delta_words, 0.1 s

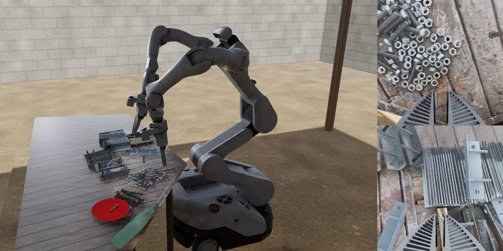R -327 756 1964, -31 94 -10, -29 0 96, 12. L -127 809 1653, 12 99 7, -12 -5 99, 22. Base. Camera 854, 0 34 94, 100 0 0

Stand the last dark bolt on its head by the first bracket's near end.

R up 1 near 2 tipaway 0 open 1 L right 2 down 1 near 1 tipright 2 open 2 B500500500
